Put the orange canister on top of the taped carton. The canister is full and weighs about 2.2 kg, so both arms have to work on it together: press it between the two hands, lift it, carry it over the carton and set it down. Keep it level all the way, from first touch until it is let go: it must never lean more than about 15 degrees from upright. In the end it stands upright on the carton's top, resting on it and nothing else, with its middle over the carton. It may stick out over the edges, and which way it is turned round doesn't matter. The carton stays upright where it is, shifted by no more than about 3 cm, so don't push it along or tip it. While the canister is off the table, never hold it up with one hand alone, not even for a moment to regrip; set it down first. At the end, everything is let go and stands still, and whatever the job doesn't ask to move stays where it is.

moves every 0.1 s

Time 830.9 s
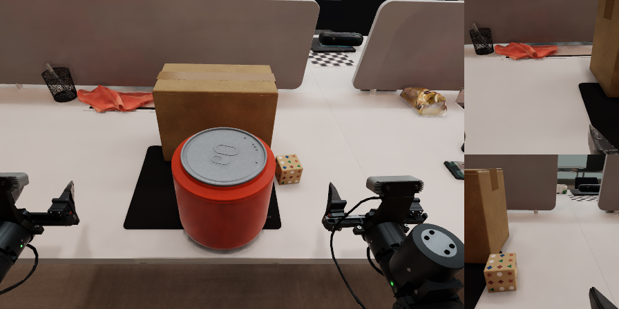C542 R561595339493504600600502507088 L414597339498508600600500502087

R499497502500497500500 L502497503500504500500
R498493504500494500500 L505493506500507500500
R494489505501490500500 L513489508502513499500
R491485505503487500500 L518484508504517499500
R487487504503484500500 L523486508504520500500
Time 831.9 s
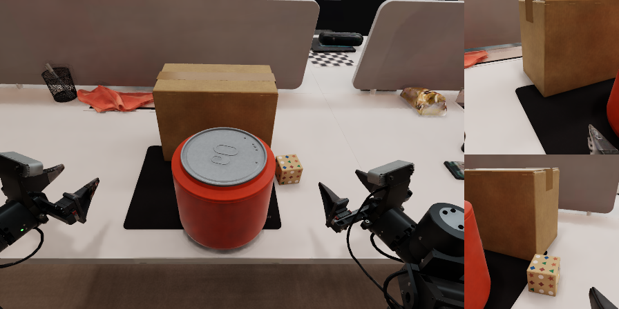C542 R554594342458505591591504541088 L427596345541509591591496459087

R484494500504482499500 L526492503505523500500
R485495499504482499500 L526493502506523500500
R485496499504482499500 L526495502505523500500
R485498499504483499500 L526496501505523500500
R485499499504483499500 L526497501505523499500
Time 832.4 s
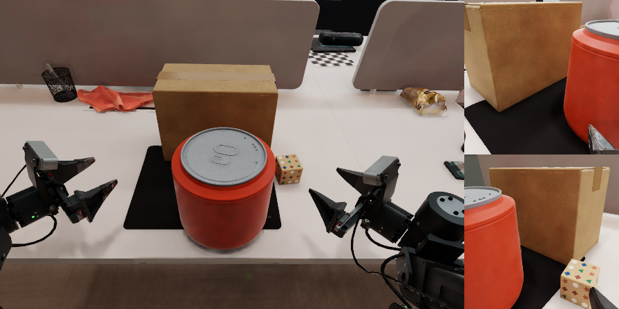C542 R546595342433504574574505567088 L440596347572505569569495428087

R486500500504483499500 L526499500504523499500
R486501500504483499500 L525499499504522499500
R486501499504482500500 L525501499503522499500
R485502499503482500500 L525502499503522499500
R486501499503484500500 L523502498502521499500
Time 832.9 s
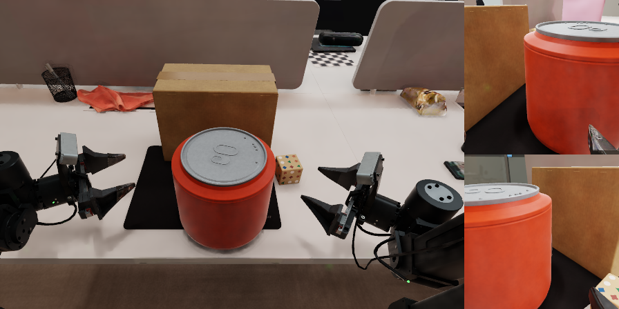C542 R540597342415502553553503585088 L451597349591502541541496409087

R491501499502489499500 L515501497502515500500
R493500500501491500500 L512501497501513500500
R493502501500491500500 L512502498501512500500
R493502500500492500500 L512503497500511499500
R495500500500495500500 L507502497500507499500
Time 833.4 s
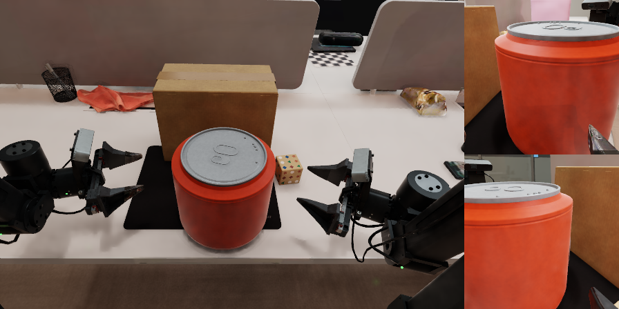C542 R537598342409501542542502591088 L456598349597501526526498403087

R496500500501496500500 L506500497501507500500
R496501501501495500500 L507499498501508500500
R495501500500494500500 L509502497500509500500
R495500500500494500500 L508502497499508500500
R496501500499495500500 L507502497499507499500
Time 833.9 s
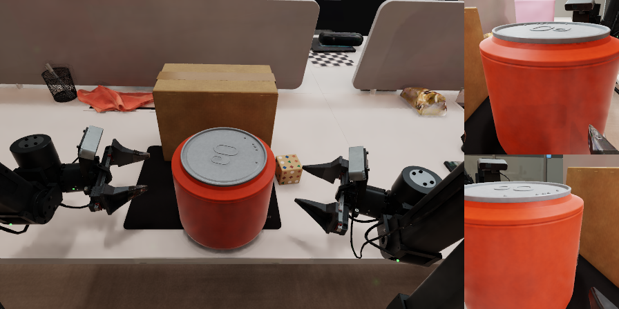C542 R535598342406501534534501594088 L460598349599500515515498401087

R498501500499497500500 L504502498499505499500
L502500497500503500500
L501498498
L501500497
L501500498
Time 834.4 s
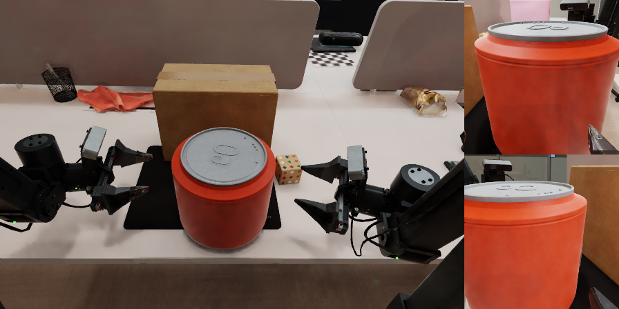C542 R535598342405501532532502595088 L461598349599500513513497401087

L500499498
L500499498
hold
hold
hold
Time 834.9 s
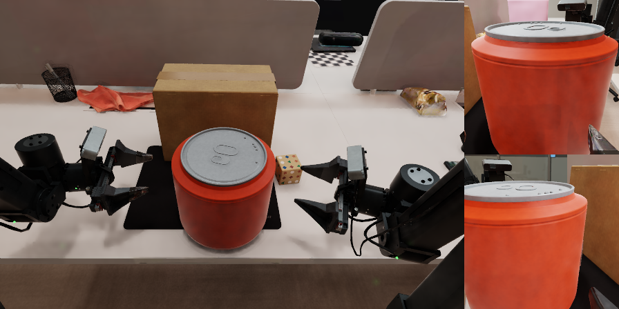C542 R535598342405501532532502595088 L461598348599500512512497401087

R492500503500497500500 L508500501500502500500
R484500506500494500500 L516500502500503500500
R478501508500492500500 L522502502500504500500
R478502509500493500500 L522503504499504500500
R485501507500496500500 L516502504
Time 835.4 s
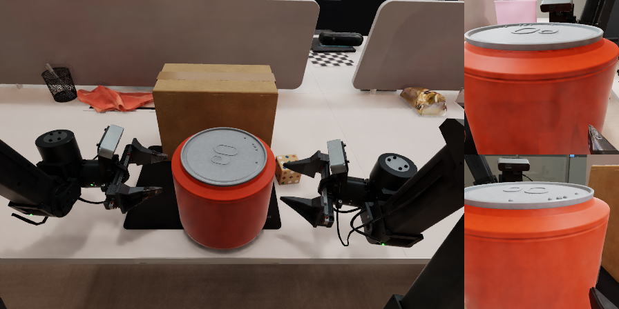C542 R526599344402501520520502598088 L469598348600500504504499400087

R488501506500497500500 L513501503499501500500
R488501505500497500500 L512501502500501500500
R489501504500497500500 L512502503
R492500502 L509502501499501500500
R493500501500499500500 L508501500
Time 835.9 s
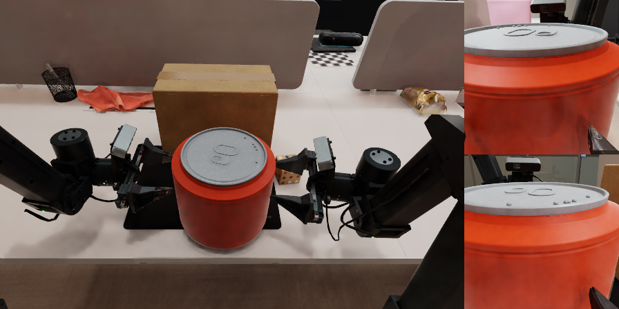C542 R521599345401501514514502599088 L474598348600500500500499400087

R494500501 L506500499499501500500
R495500501500500500500 L506500499
R493500499500499500500 L507501498500501500500
R492500498 L508501498
R493500498 L508501497
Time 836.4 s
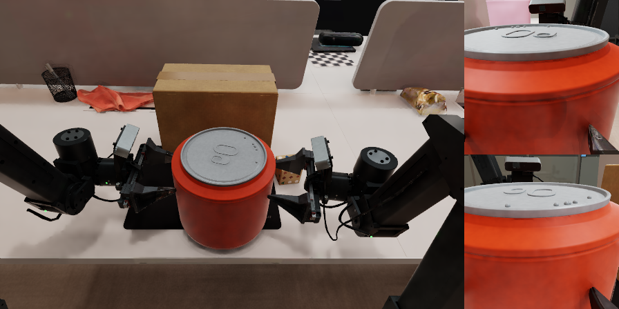C542 R520599345401501514514502599088 L475598348600500501501499400087

R493500498 L507501497
R493500498 L507501496
R493500498 L506501496
R493500498 L506500496
R493500498 L506500496
R493500498 L506501495
R493500498 L506501496
R493500498 L506500496
R493500498 L506500496
R493500498 L506501496
R493500498 L506501495
R493500498 L506500495
R492499495500497500500 L508500491499504500500
R491499491500495500500 L509500487500506500500
R490498489501494500500 L511498485500507499500
R488497488502493500500 L512497483501509499500
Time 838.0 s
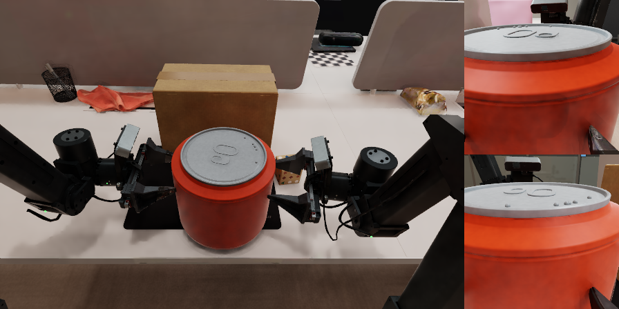C542 R520599345401501514514502599088 L475598349600500502502499400087

R487496487503492500500 L513495481503510499500
R486495486504491500500 L514493479504511499500
R485493485505490500500 L516492477505513498500
R484492484506490500500 L517490476506514498500
R484489484508489500500 L517486475509514497500
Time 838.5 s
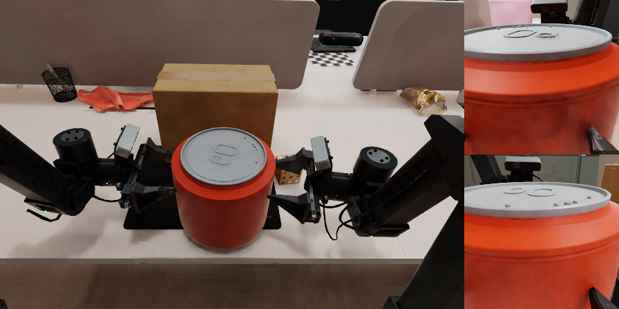C542 R520599345401501514514502599088 L475598349600500502502499400087

R484487484510489500500 L517484474510515497500
R484485484510489501500 L517481475510515497500
R484482484510489501500 L517479475510515497500
R484476484510489500500 L517474474510515497500
R484472484511489500500 L517469474511515497500
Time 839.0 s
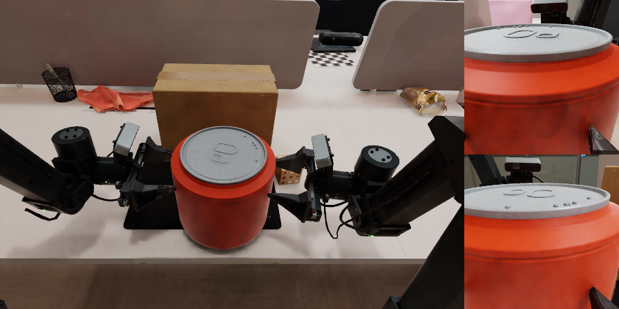C542 R520598345401501514514503599088 L475597348600500502502497400088

R484467484511489500500 L517463475511515497500
R484463484511489500500 L517460475511515497500
R484455484510489500500 L517453474511515497500
R485451483511489500500 L516448473511515497500
R485445483511489500500 L516442473511515497500
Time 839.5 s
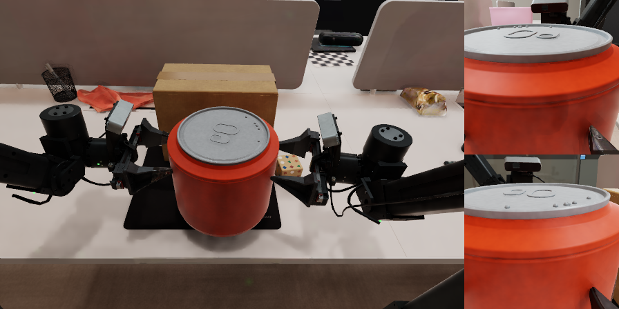C542 R520584345401501515515502599088 L475583348600500502502498400088

R485441482510489500500 L516439473510515497500
R485438482510489500500 L516435472510515497500
R485436480510489500500 L516433471510515497500
R485435482510489500500 L516433472510515497500
R484434484510489500500 L515433474510515496500
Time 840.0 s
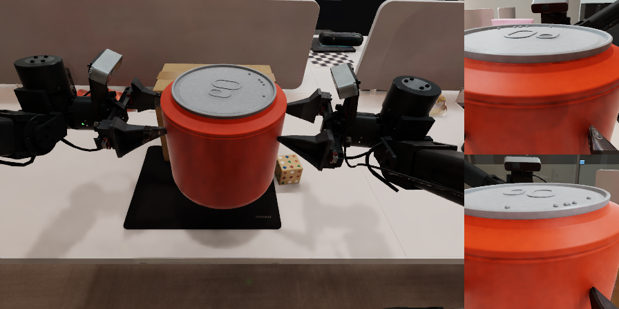C542 R520564345401501515515502599088 L475563349600500502502498400088

R483437487510489500500 L515435477510515496500
R482439489510489501500 L515437479510515497500
R481444495510489501500 L515442484510514497500
R479449500509489501500 L516447489509514497500
R477456506509489501500 L517455496509514497500
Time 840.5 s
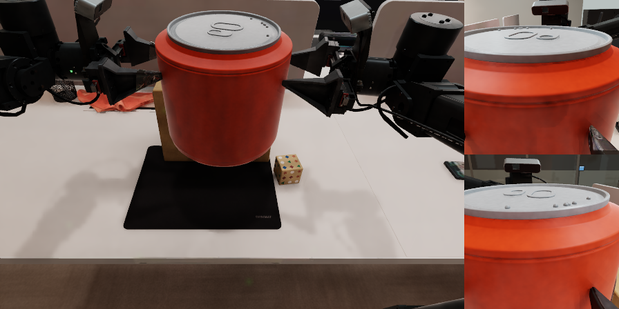C542 R520543354401500514514501599088 L475542357600499503503499400088

R475459510509489501500 L518458500509514497500
R473464513510489501500 L519464502510513497500
R471468513510489502500 L521467503510513497500
R471472504511490502500 L521471495511513497500
R469472504512490502500 L523472495512512497500
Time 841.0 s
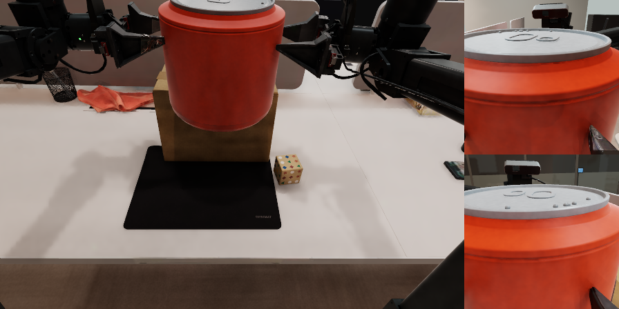C542 R519538370401499512512504599088 L474536373600497505504496400088

R466469507512489502500 L525471498512512497500
R465470503513489502500 L526472496513512497500
R463473503512490502500 L528475497512512497500
R460473506512489502500 L530475500511511497500
R460473498513489502500 L530476493512511497500
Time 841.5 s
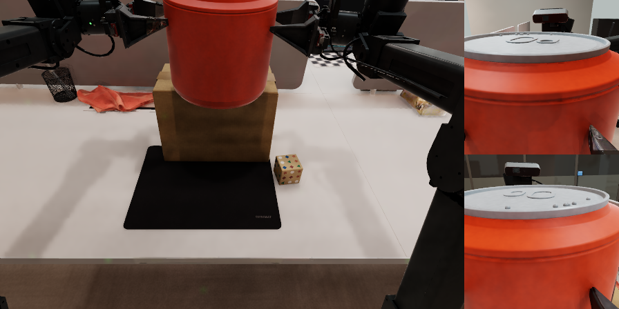C542 R518536387401497511511503599088 L472535388600495506506496400088

R457475496512489502500 L532479492511511498500
R455475499512489502500 L535478495511511498500
R454477499513489502500 L535481495512510498500
R454480495512490502500 L535484492510510498500
R454479489511490502500 L536483487510510498500
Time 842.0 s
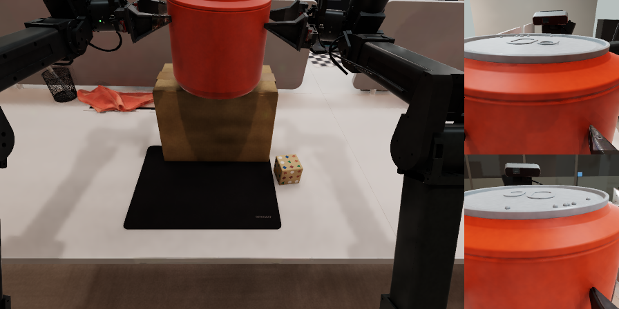C542 R517539400401497510509503599088 L471537401600494508507496400088

R454475484511491502500 L536480483511510498500
R454476479512491502500 L537480478512510498500
R454478477513491502500 L537483475512510498500
R454481474513490502500 L537485473512510498500
R454482472513490502500 L537486471512510498500
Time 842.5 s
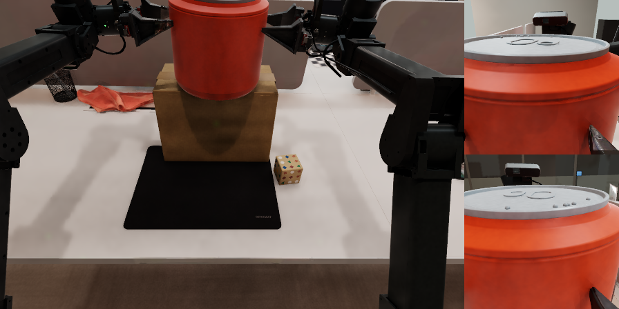C542 R516542404401496510509504599088 L471540405600494508507496400088

R454483470512490502500 L538487469511510498500
R454485470510490501500 L538489469510511498500
R454488471508489500500 L539490470508511499500
R455492472506488500500 L541492470506512500500
R455495472504487499500 L541496471504512500500
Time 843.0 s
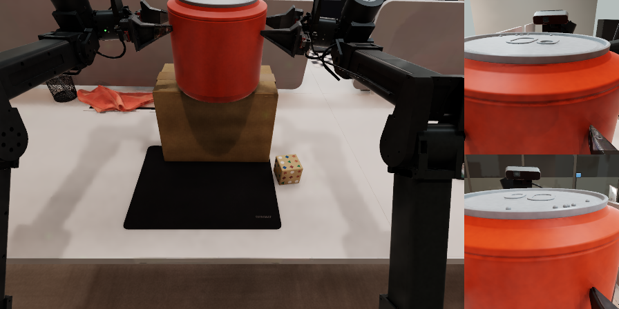C542 R516543404401496510510502599088 L471543405600494507507497400088

R455498472503486499500 L541499471503513501500
R455502472501485499500 L541502471502514501500
R455505472500484498500 L542506472500515502500
R455509472500484498500 L542509471500515502500
R455513472499484497500 L542513471500515502500
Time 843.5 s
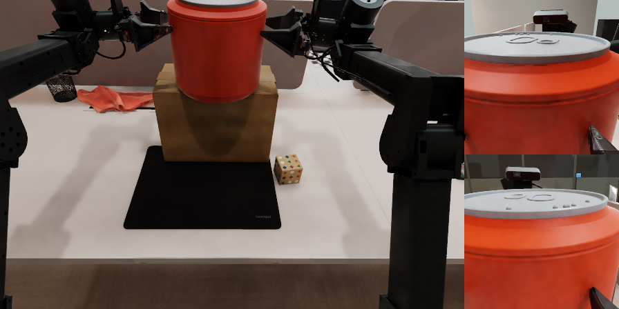C542 R516544404401495510510502600088 L470543405600494507507496400088

R460511476499486498500 L536512475500514501500
R466510480498488498500 L531510480500512501500
R471509484498490499500 L527509483500510501500
R475508488498492499500 L522508487498508501500
R480507491498494499500 L517507490498506501500
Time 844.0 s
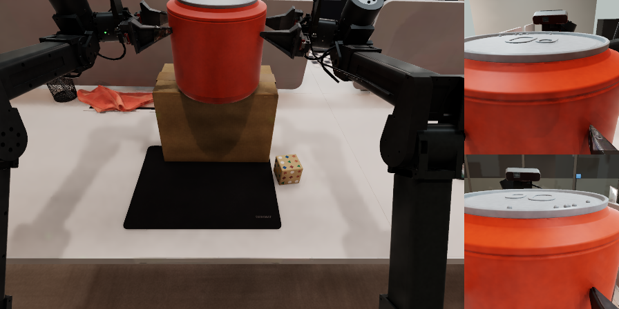C542 R516544403401495510510501600088 L470543405600493507507498400088

R485507495498496500500 L512507494498504501500
R484507495498496500500 L513507494498504501500
R488506497498497500500 L509506496498503501500
R492505499498498500500 L506506498498502501500
R494505501498499500500 L504506500498501500500
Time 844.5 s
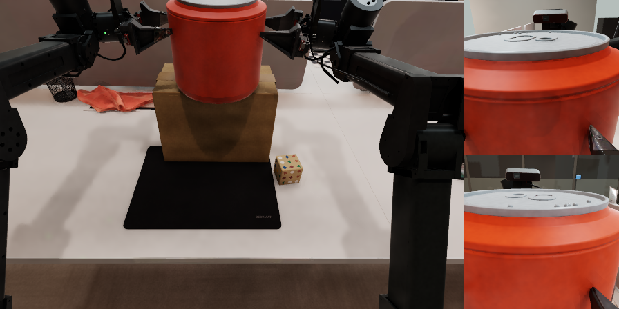C542 R516544404401495510510500600088 L470544405600494507507499400088

R494505501 L504505500
R497505501 L501504500
R500504501498500500500 L498504500
R503503501 L496504500498500500500
R505501501498501501500 L494503502
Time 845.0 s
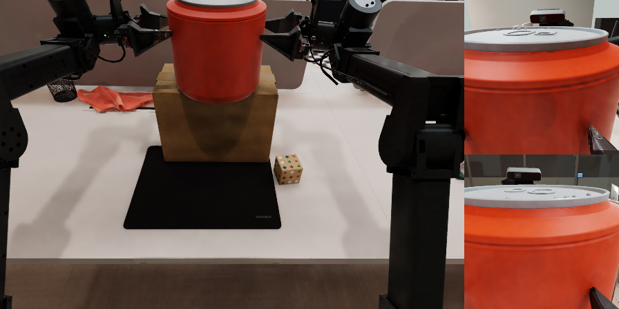C542 R516545404400496509509502600088 L470545405600494506506498400088

R505500502 L494500503
R504499502 L496497502
R502498502 L498498501
R502497503
R502497504500503501500
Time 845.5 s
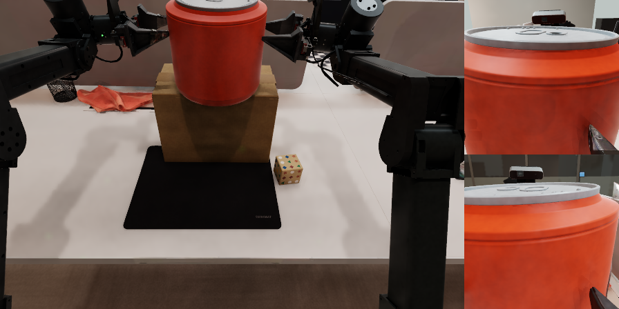C542 R517546403400496508508502600088 L468545405600494506506498400088

R502497504500503501500
R501498503
R501497501
R500498500
R500498499
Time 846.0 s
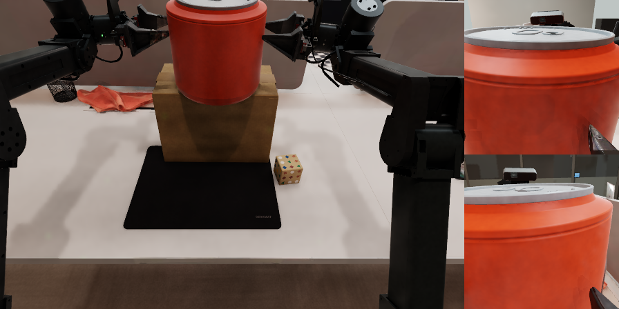C542 R517546405401495511511503599088 L468545405600494506506497400088

R500498499
R500498499
R500499499
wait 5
R507499498 L493500500500498500500
R514499497500502500500 L485500500
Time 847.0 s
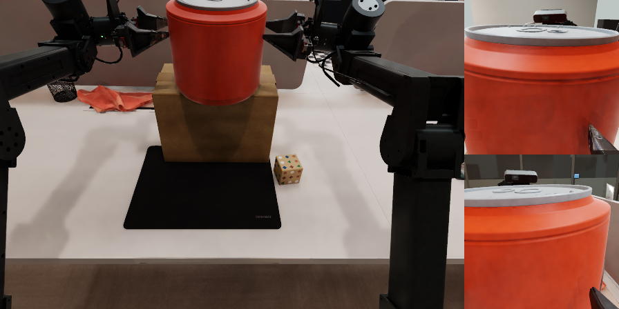C542 R517546405401495511511503599088 L468546405600494507507496400088

R519499496 L480497499501497500500
R519499497500501499500 L482494497501497500500
R516501497499500499500 L486494496
R511503496499500499500 L490495496501500501500
R507502496 L493497496
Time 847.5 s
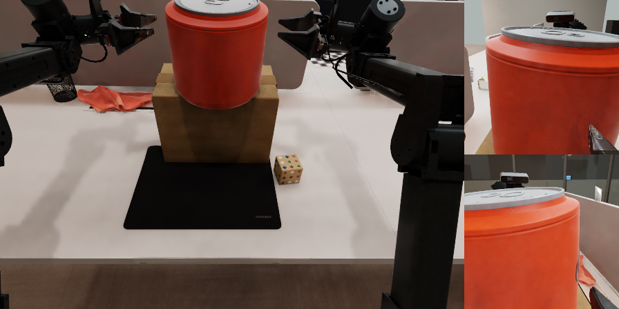C542 R526544404401494516516502599088 L460544406599493513512496401088

R507502496 L493498497500500501500
R507503497 L493499497
R508504497 L493499497501500500500
R508505498498499499500 L493498496
R507506499 L494498496501500501500
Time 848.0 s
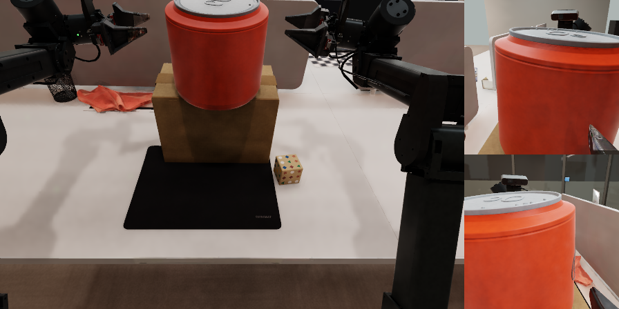C542 R529542403402494516516500599088 L456544405599493514514497401088

R504507500 L497499497
R502508500 L499499498
R501509500497499499500 L500500498
R501508500 L500499497
R501507501 L501499497
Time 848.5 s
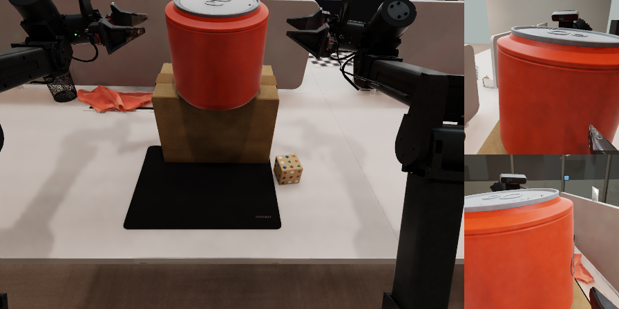C542 R530543403402494517517503599088 L455544405599494515515496401088

R501504500 L501499497
R500504499 L500499498
R500503500
R500503500
hold
